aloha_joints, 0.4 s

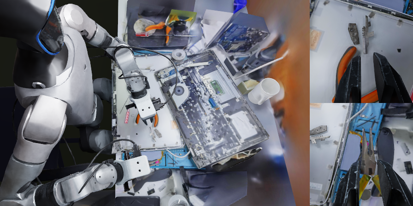R joints 30 -54 -27 -47 72 58 -9, 188 -232 74, 61 14 -78, 21 -98 -1, 19. L joints -39 12 -42 -31 -30 90 -7, 208 -84 48, 21 -62 -75, -95 -32 0, 12. Camera 222 -244 712, 2 32 -95, 100 -5 0
[-0.686, 0.205, -0.739, -0.539, -0.531, 1.567, -0.116, 0.14, 0.531, -0.935, -0.473, -0.821, 1.253, 1.015, -0.155, 0.23]

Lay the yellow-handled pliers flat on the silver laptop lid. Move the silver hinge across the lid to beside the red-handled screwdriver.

[-0.687, 0.213, -0.794, -0.453, -0.514, 1.460, -0.120, 0.16, 0.531, -0.935, -0.473, -0.821, 1.253, 1.015, -0.155, 0.00]
